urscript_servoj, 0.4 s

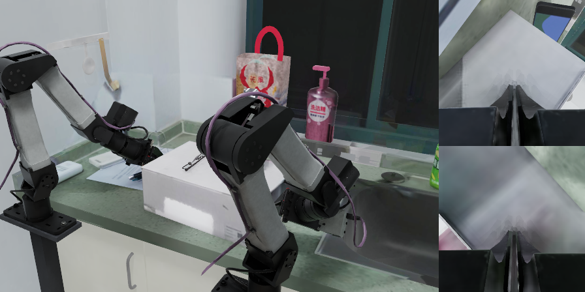R joints -19 65 19 -10 -46 68, 240 -240 86, 60 55 -58, -68 -4 -73, 4. L joints -17 83 25 20 13 -99, 321 137 80, 67 -43 -60, 65 -5 76, 3. Camera -618 -555 621, 81 45 -39, 48 -87 0
servoj([-0.3326, 1.1420, 0.3237, -0.1679, -0.8006, 1.1891]) # right
rq_move(242) # right
servoj([-0.2943, 1.4564, 0.4437, 0.3543, 0.2206, -1.7216]) # left
rq_move(246) # left

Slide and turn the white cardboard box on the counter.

servoj([-0.3347, 1.1255, 0.3239, -0.1342, -0.8686, 1.1926]) # right
rq_move(241) # right
servoj([-0.2797, 1.4573, 0.4639, 0.4285, 0.3360, -1.7036]) # left
rq_move(202) # left
